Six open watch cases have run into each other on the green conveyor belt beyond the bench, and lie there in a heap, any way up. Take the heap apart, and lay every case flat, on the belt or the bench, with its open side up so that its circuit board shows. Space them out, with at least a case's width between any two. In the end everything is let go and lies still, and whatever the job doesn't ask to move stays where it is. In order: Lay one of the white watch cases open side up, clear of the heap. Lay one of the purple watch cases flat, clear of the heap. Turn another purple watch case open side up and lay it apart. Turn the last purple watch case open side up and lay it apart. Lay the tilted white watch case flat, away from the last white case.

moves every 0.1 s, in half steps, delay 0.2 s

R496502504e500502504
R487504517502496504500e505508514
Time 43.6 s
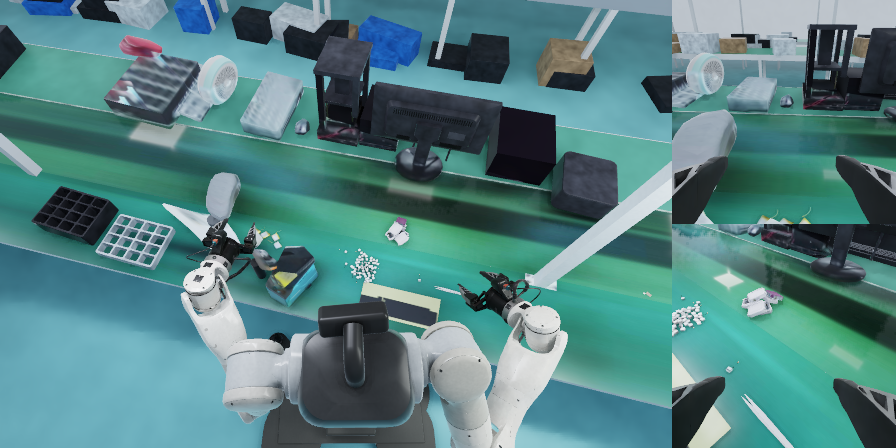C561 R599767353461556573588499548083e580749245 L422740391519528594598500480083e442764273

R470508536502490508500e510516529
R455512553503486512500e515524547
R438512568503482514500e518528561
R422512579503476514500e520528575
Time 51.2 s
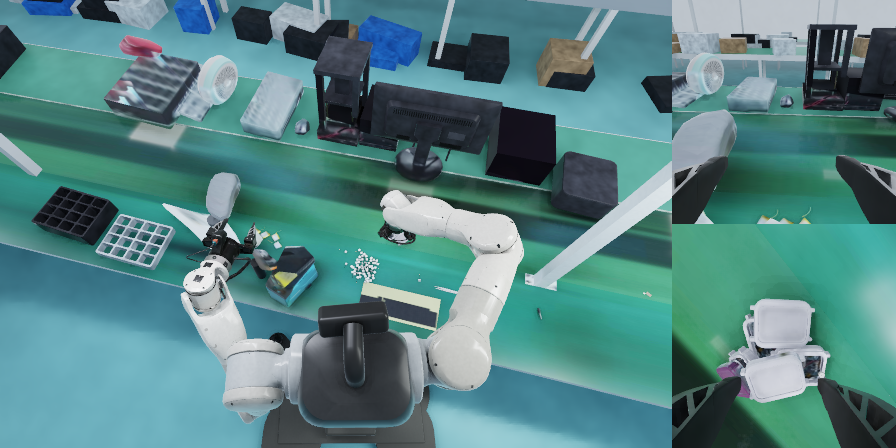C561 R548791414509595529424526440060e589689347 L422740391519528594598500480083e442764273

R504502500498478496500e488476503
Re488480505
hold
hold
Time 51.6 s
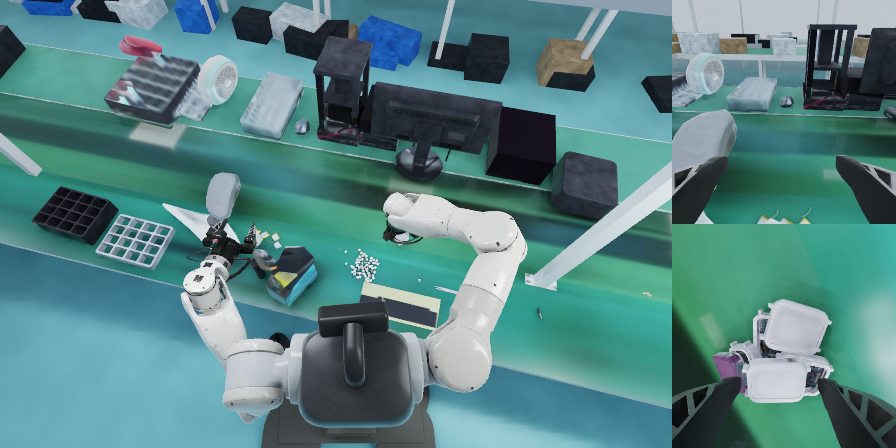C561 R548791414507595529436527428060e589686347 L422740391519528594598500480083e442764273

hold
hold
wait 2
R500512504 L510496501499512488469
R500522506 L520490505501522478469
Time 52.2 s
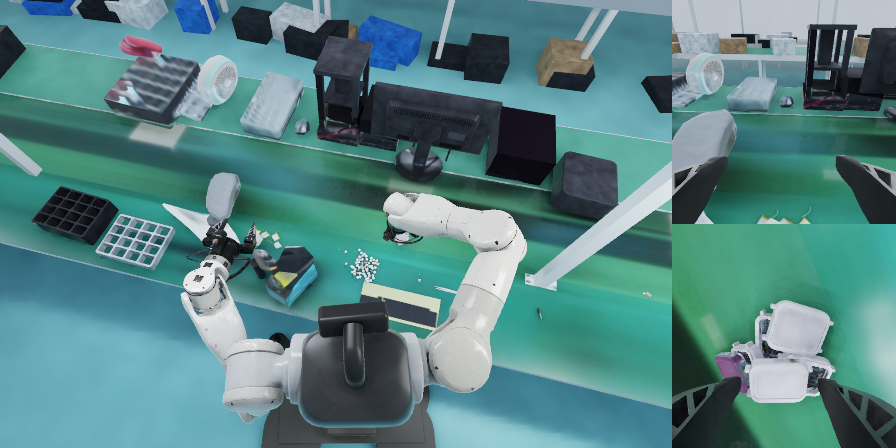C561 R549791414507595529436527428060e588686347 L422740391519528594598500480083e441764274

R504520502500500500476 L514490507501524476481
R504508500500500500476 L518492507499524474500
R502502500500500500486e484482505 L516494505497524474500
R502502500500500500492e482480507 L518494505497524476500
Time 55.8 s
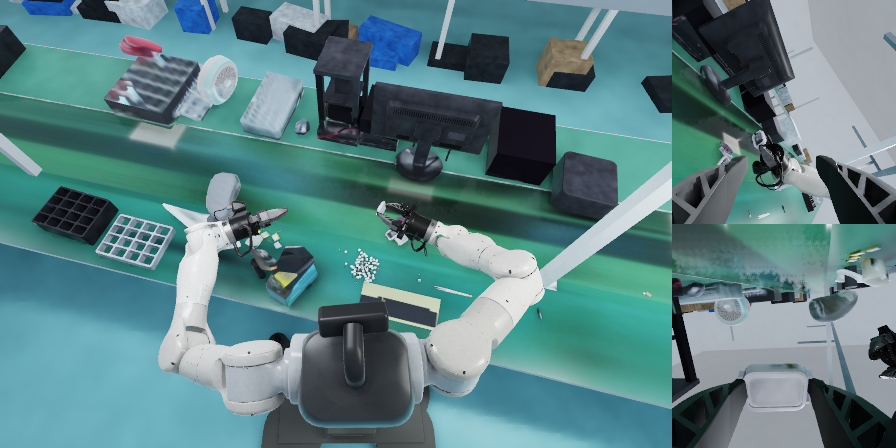C561 R533761417412496547454489412043e605710333 L458738399592501540517409463052e402736295

R494492500507498512490 L504506502494500500500e484476505
R492492500505498510490e492526496 L502506502494500500500
R494494500502498506490e496522496 L506504500
R496492502504498508490 L506502502496502500500
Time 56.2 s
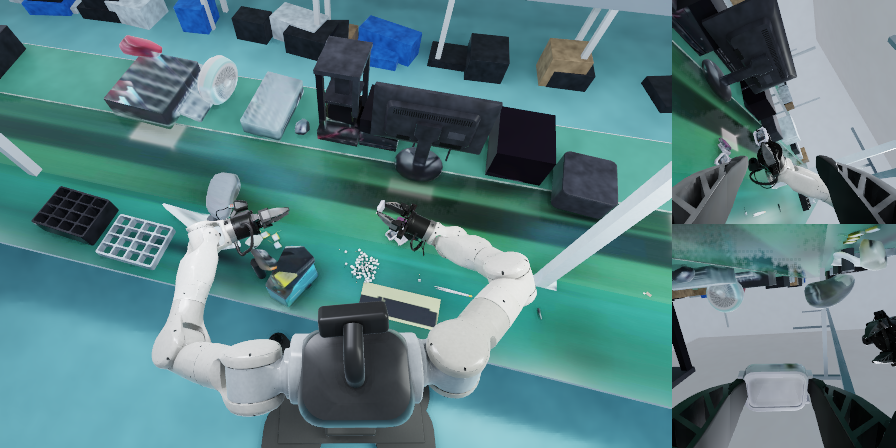C561 R532760417411488545456488411043e603714333 L459739399592502539515407468052e400733296

R496492500505498510490 L506504502494502500500e486474507
R492492500505498510490 L506504504492502498500e482468509
R492492500505498510490 L502506502492500500500
R492492502507498510490 L504506502494500500500
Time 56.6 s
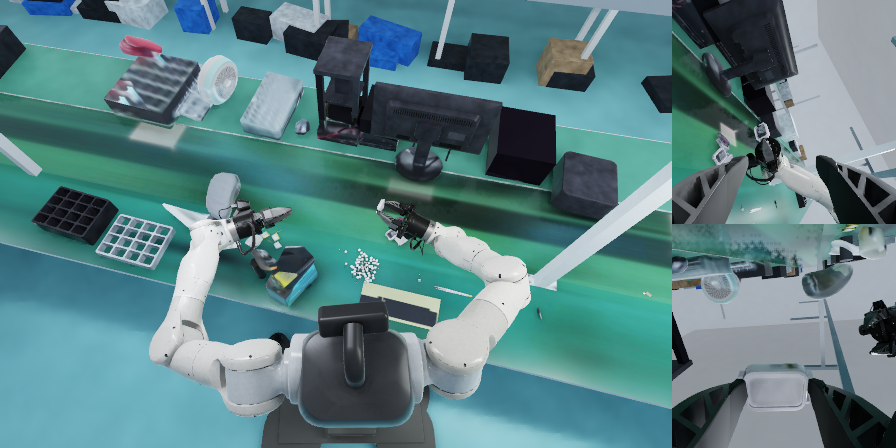C561 R533758417412482543458487410043e602718333 L460739400593503537514405471052e399731298

R492492500507498510490 L504504500494502500500
R492492500505498512490 L506504502494502498500e491476511
R492494500502498508490 L504504504e486470509
R492498500 L498504502
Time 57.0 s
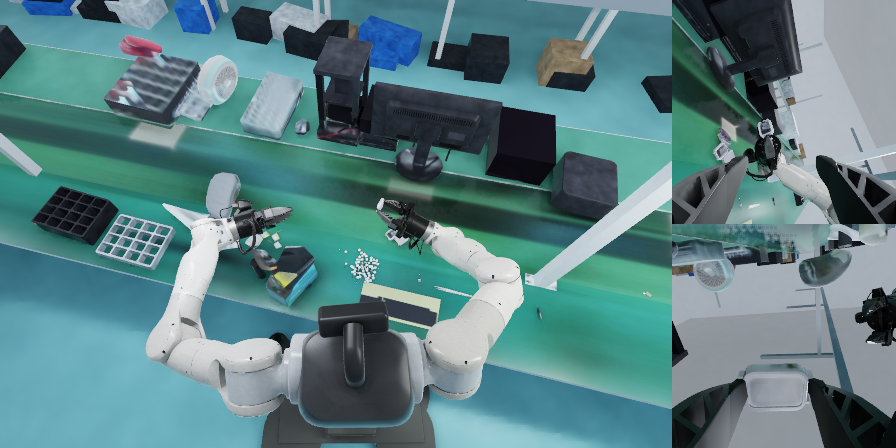C561 R532757417413474542460487409043e600721333 L461740400593503537513404475052e397728299

R494496500e500508496 L500500500
R494496500e500508496
R498496502
R496498498
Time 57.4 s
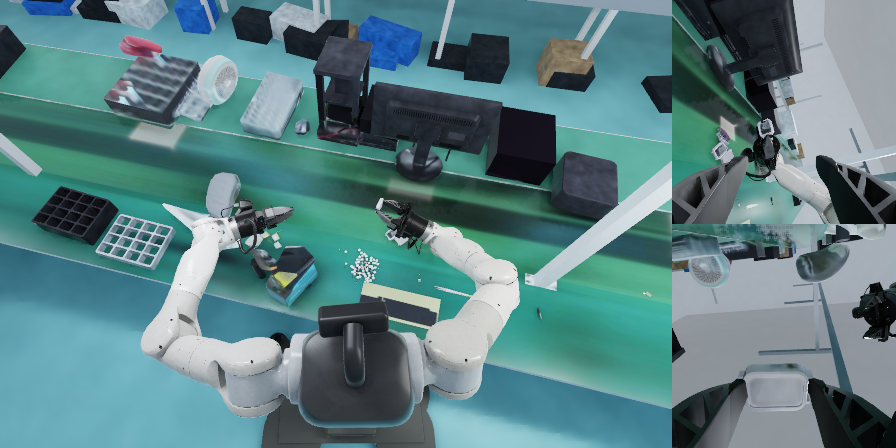C561 R532757417413473541461487409043e599723333 L461741400593504537513404476052e396725299

R494500498
hold
hold
hold
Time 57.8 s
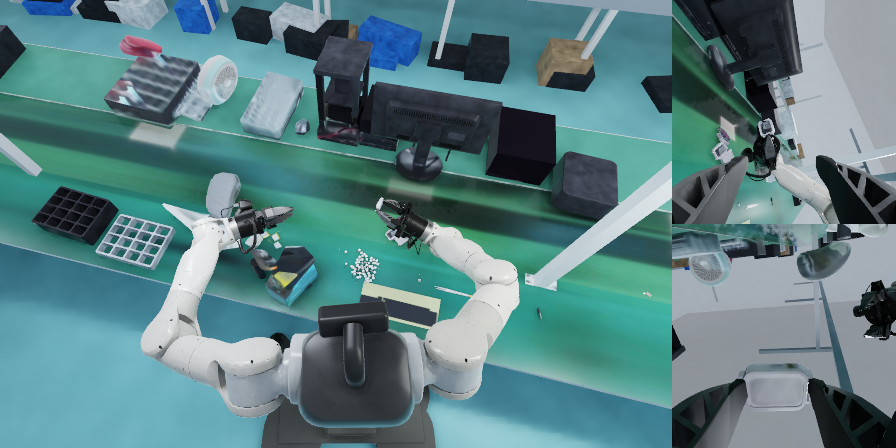C561 R531756417413473541461487409043e599723333 L461741400593504537513404476052e396725299

hold
L516506507496502498500e507502512
L559516523490504495500e522508539
L616526539484508493500e542512572
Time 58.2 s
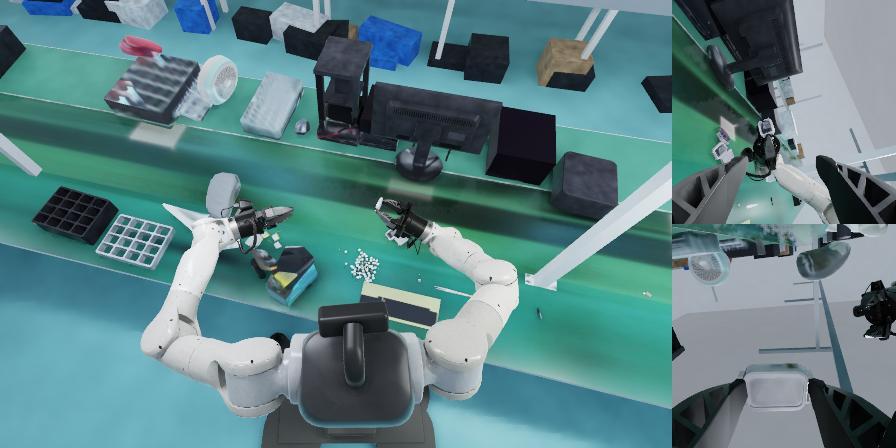C561 R531756417413473541461487409043e599724333 L462741400593504536513404477052e398726302

L657534541478514497500e557506593
L664534533478518503500e566494598
L639528520482516509500e559486583
L587520511488510509500e539486552
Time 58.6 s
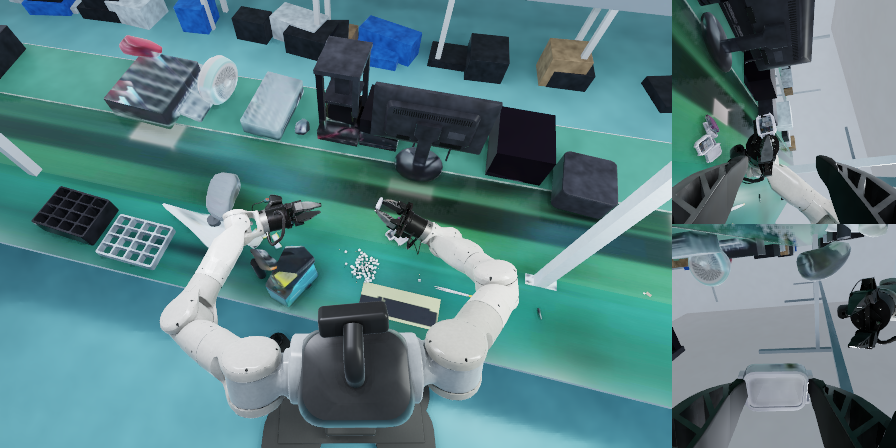C561 R531756417413473541461487409043e599724333 L492748407596506527509401491052e406727315

L532506506496504504500e515492521
L502502506
L498500504
hold
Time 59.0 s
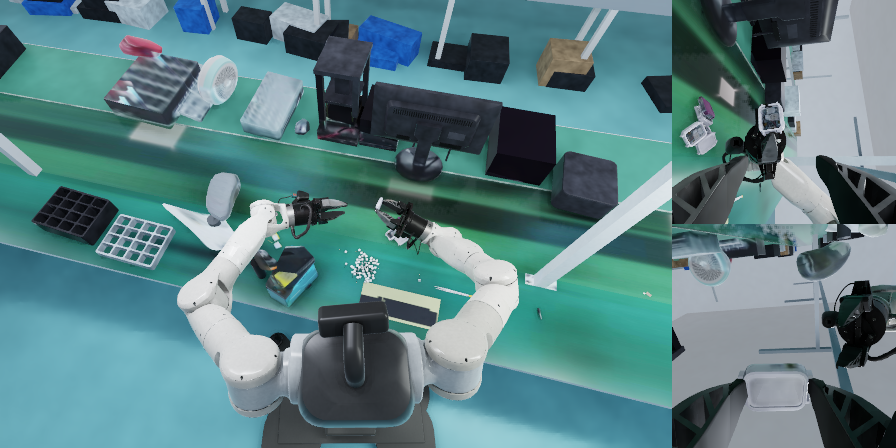C561 R531756417413473541461487409043e599724333 L503750408597511522512401495052e412725324

hold
L527510508492500496500e519500517
L585530523479502487500e567500552
L630544533471502486500e607494576
L604538530480500493500e594488561
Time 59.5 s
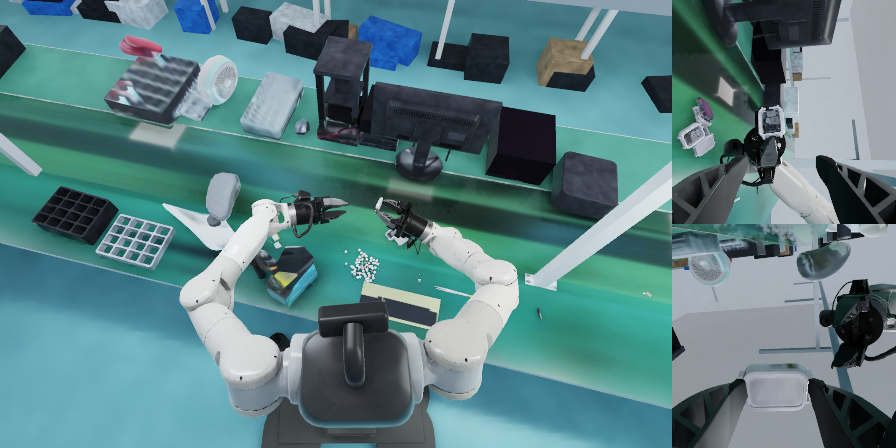C561 R531756417413473541461487409043e599724333 L510752411597508521507400502052e417725327

L537518522494498500500e544492526
L499506512
L496498504
hold
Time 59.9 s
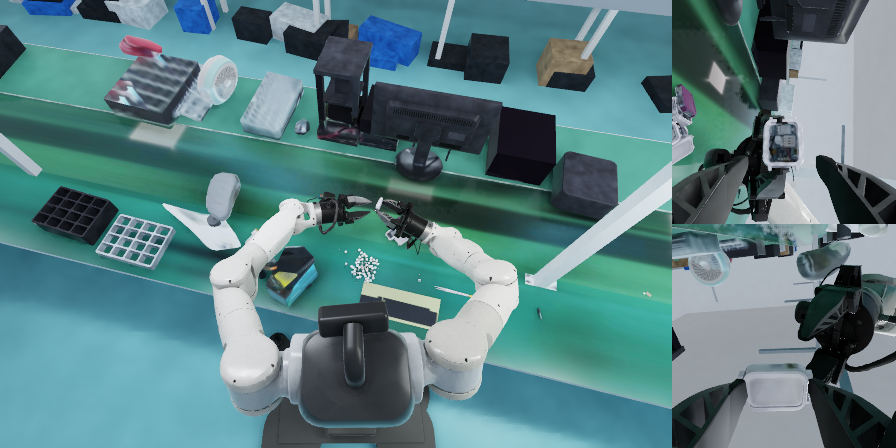C561 R531756417413473541461487409043e599724333 L523757414598507520505401511052e430724336

hold
L506498502
L514500505
L522500507
L520500507498502500500
L518498507
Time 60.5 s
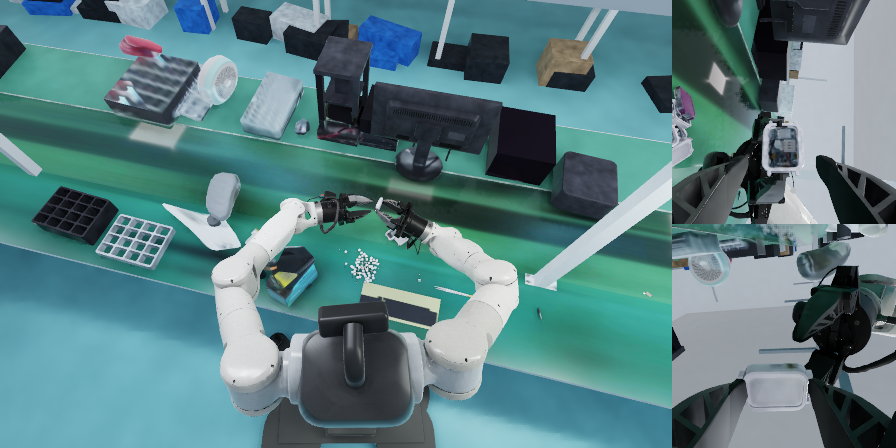C561 R531756417413473541461487409043e599724333 L526757415598507520505401511052e431724336

L518498507
L522500507
L526502506
Re504510492 L516500505500498500474e515488509
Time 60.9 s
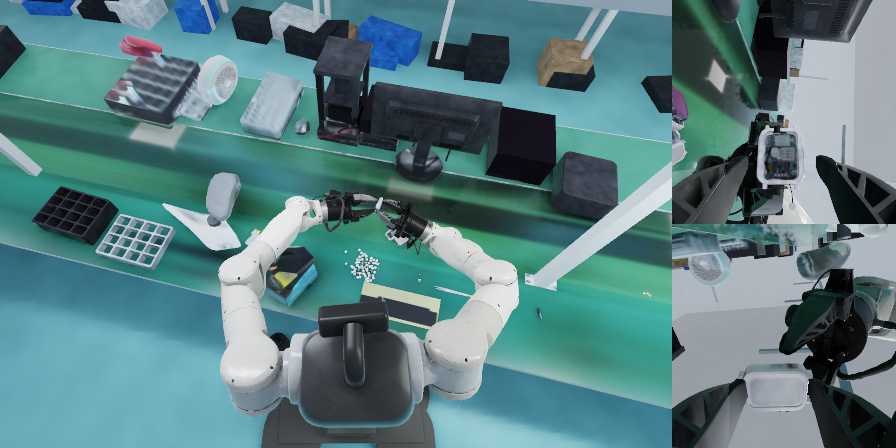C561 R531756417413473541461487409043e599724333 L530757416598507519505401512052e435724338

Re504510492 L504500504500498500474e504486508
R504498502 L500500500500500500485
R504502500 L502496502500500498492
R504500502500502500516 L500496502500500498492
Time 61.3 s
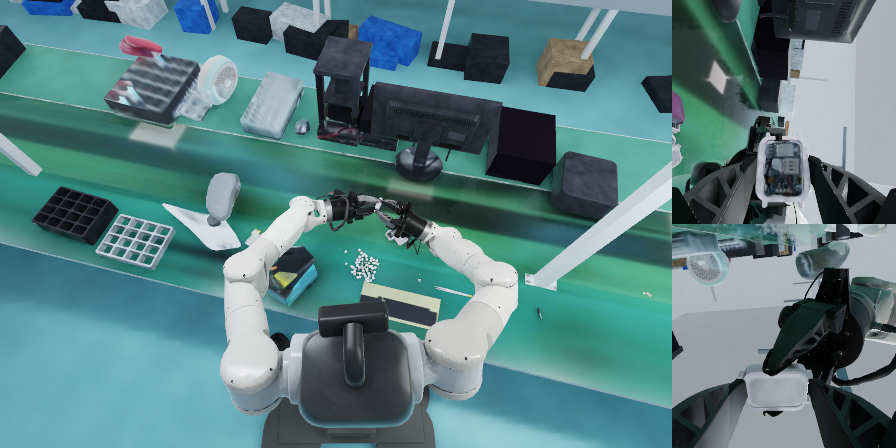C561 R531756417413473541461487409043e599725332 L532758416598507520505401512035e437722339

R504500500500502500516 L500496502500500498492
R510506495500500500512 L490502507
R511508487 L483508513
R515516489495504488500 L483516515507500514490
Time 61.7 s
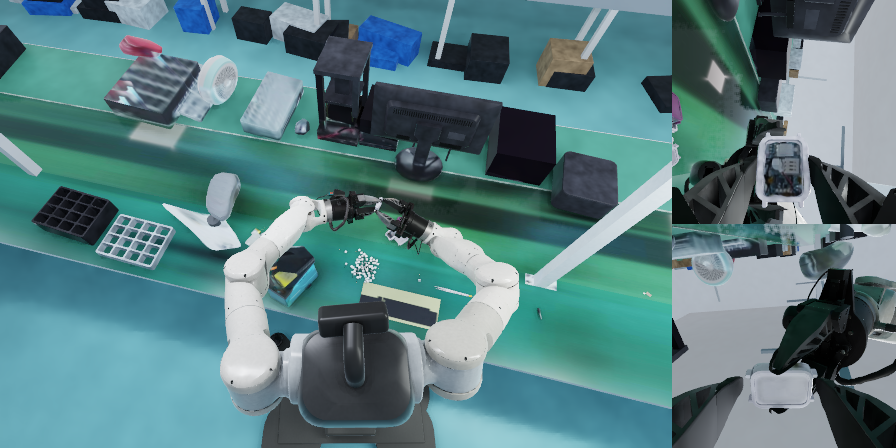C561 R532757417413473541461487409058e600724331 L531757417598506520504401512035e438722339

R516518491491510478500 L487522515511500525490
R511514487491512476500 L489518515512500527490e495464512
R505514484491510476500e544462469 L493522512512502527490e499464512
R505518484489508477500e540466470 L493526510514502531490
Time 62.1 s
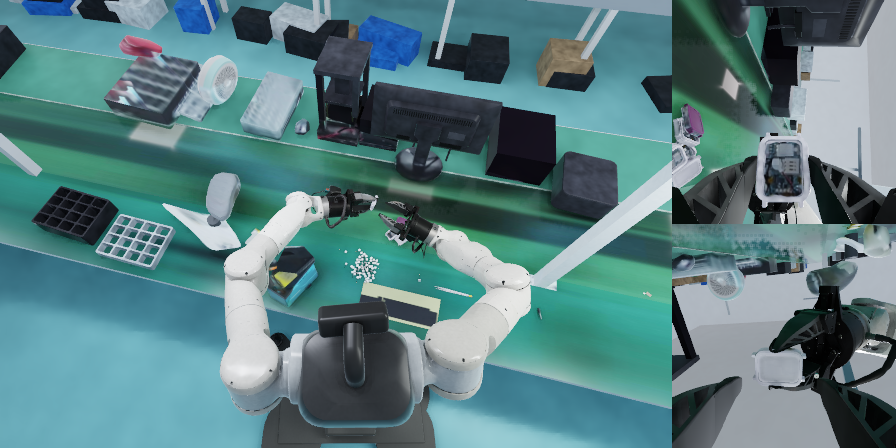C561 R536761416414486549453488413058e606719328 L528761421596518521517402506035e438719341

R507514490489510477500 L495526512514500529490
R503516490491510476500 L497524510512502527490
R503514488491510476500 L497526510512502529490
R501516488489510477500 L499524512512500529490
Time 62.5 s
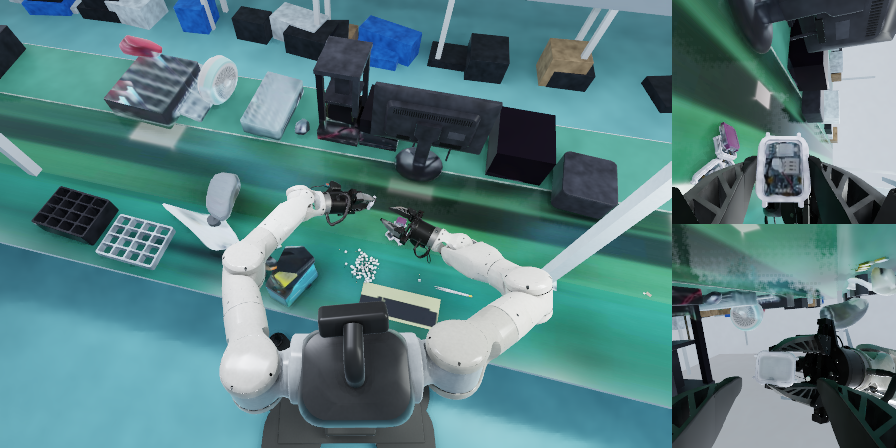C561 R539766414418506556443490418058e613712323 L526766423591535523537407498035e438713342

R503516490491512476500 L499524510512502529490
R501516490491510476500 L500526508512502529490
R501518488491510476500 L503524510514502527490
R502516492491510476500 L500526508512502527490
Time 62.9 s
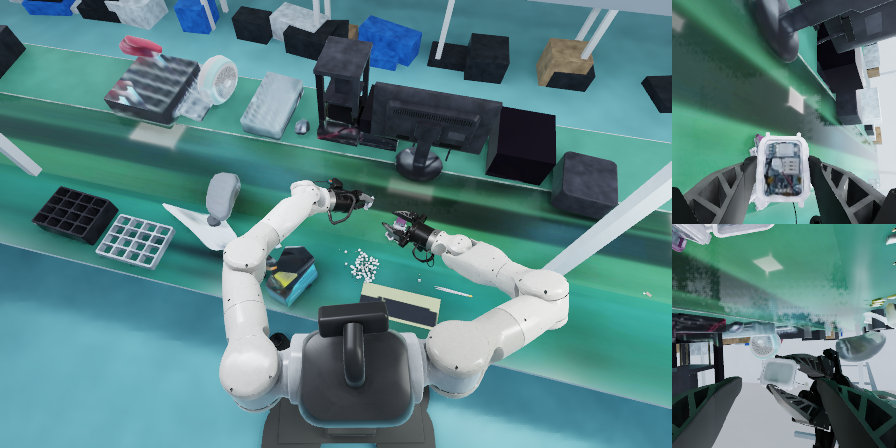C561 R541771412426526562435494424058e617706318 L525771427581552527556418490035e439710344

R501518490489510477500 L500526508512502529490
R502516492491510476500 L501526510512502529490
R500516492491510476500 L502526508512502529490
R500518492491510476500 L499526510514500529490
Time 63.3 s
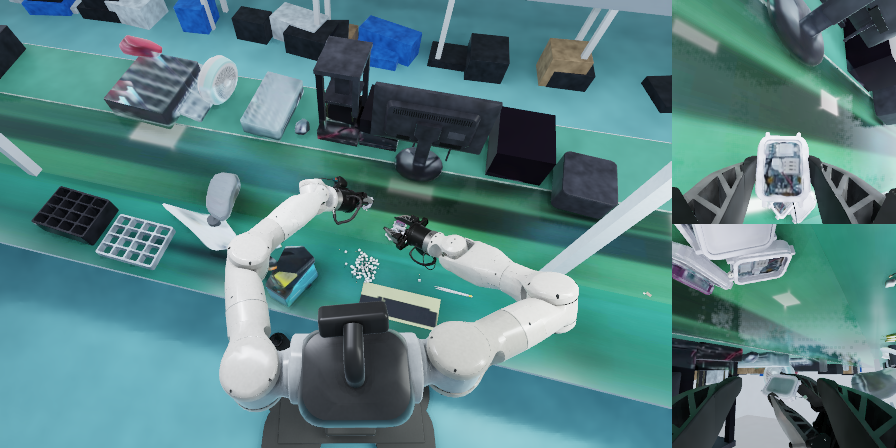C561 R543776411438544565428501431058e619703316 L524776429569565532571432483035e442707345

R500518494491510475500 L499526510514500527490
R500518494491510475500 L502528506512502527490
R496514494491510478500 L502526506512502527490
R494508496495506488500 L498514508507500518490
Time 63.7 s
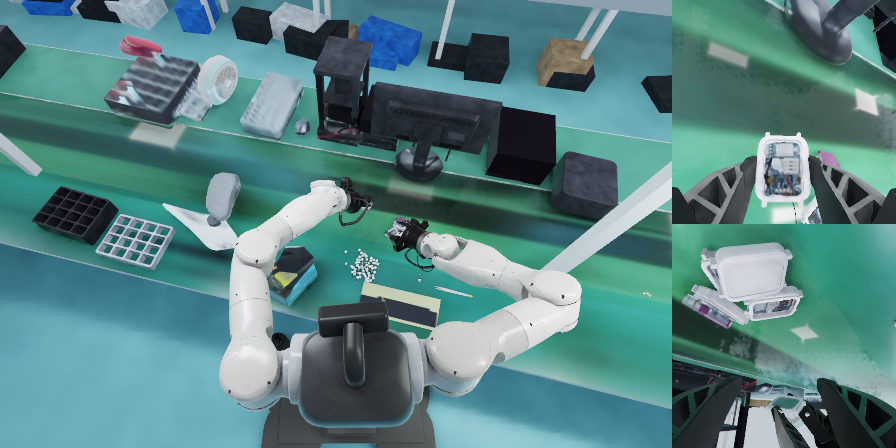C561 R545781410454559566423509437058e619702317 L524782431555574538583449478035e447705346

R494508496495504488500 L498514506507500516490
R500514498493506484500 L494518508509500520490
R494510498495506484500 L500518504507502520490
R494508500495506486500 L498516506507500518490
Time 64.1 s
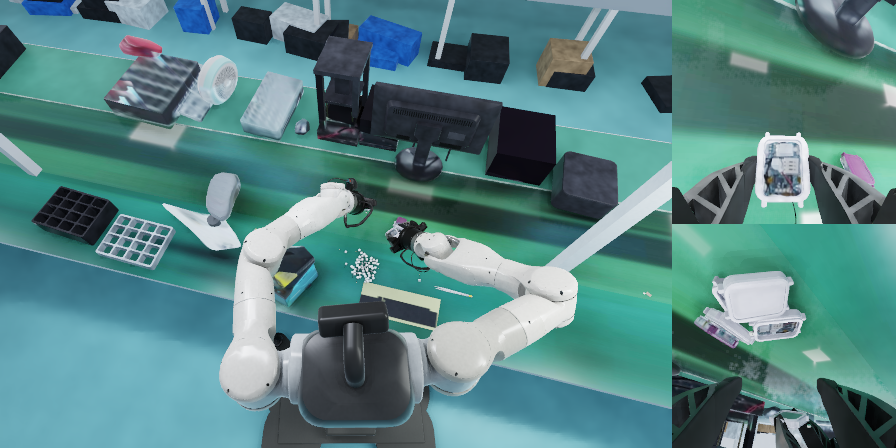C561 R545785409465568564421515441058e617702320 L523785432545578543589462475035e451705347

R494508498495504488500 L496514508507500518490
R496506500495504488500 L498514506507500516490
R496506500495504488500 L498514504507500514490
R492502502497504490500 L498514502505500512490
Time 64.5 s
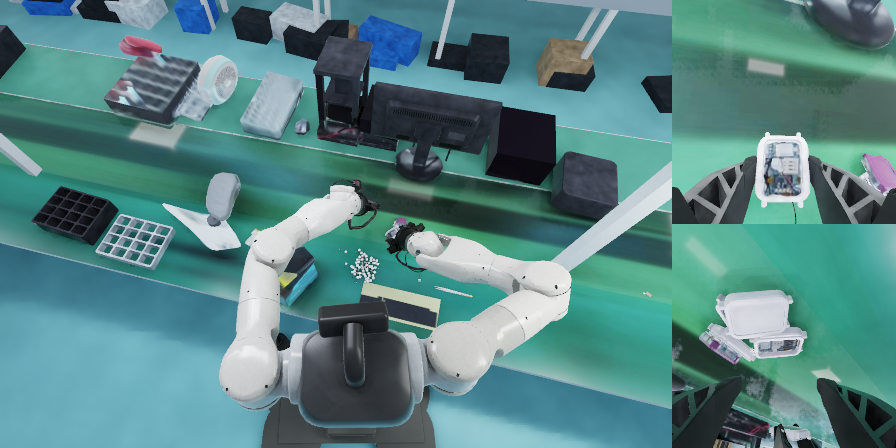C561 R546788408475574563420520444058e615702323 L523787434536581547593474473035e456705347

R494502502498504492500 L500512502505500512490
R494504502498502492500 L498512504505500512490
R496504504498502492500 L498512502505500510490
R496502504500504494500 L498510502505500510490
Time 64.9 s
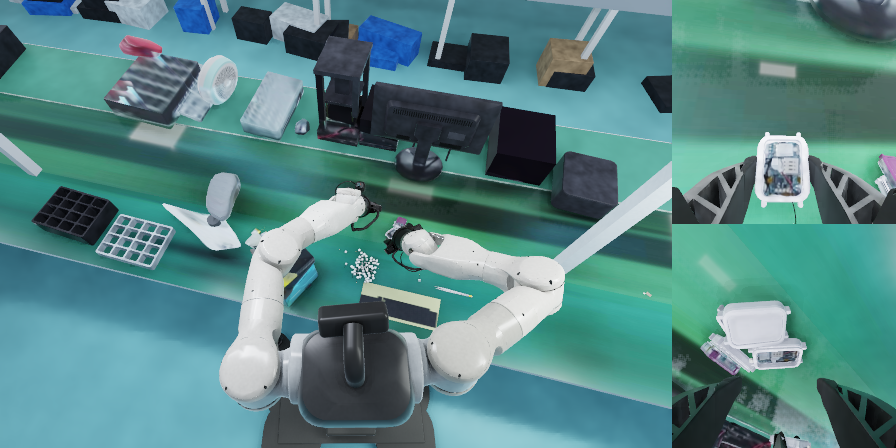C561 R546790408482577561419524446058e613703326 L523790434529582550595483473035e459706347

R498500504500504494500 L498510502505500510490
R496502502 L500508500502500506490
R496502502498500496500 L498508500502500506490
R498504502498502494500 L498508502502500508490
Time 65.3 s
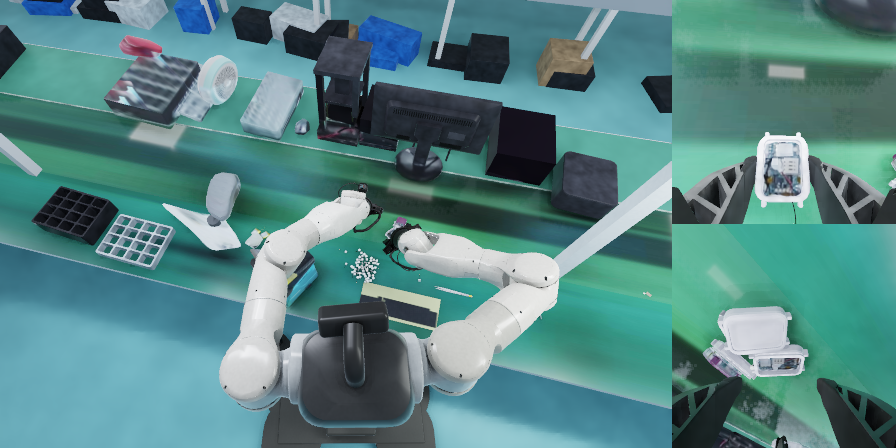C561 R546791408487579560419526447058e611703328 L523791435525582552595488472035e462706346

R496502504500504492500 L502510500503502510490
R496502504500502492500 L500510500505500510490
R494504502498502494500 L498510502505500510490
R498504504498504494500 L500510500502500508490
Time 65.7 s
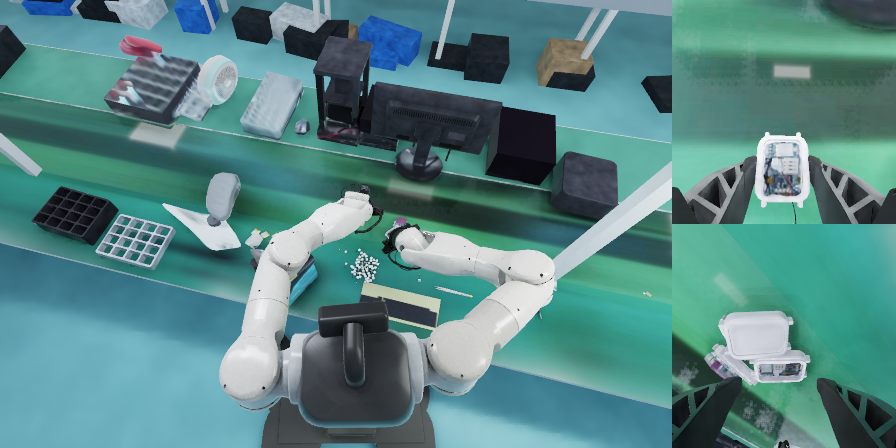C561 R546792408492581559420530449058e609704331 L523792435521582554596494472035e464707346

R496504504498502494500 L498508500502500508490
R496502504 L498506500502500508490
R496498502 L500504500
R496498502
